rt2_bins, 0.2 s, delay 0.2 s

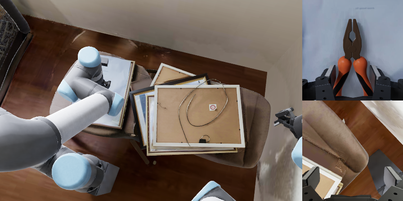R 326 -313 306, -4 0 -100, -67 -74 2, 85. L 354 411 32, -7 10 -99, 18 -98 -11, 45. Camera 56 46 1111, 29 10 -95, 33 -94 0

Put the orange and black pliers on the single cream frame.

0 128 128 128 128 128 128 0 128 128 129 126 128 128 68
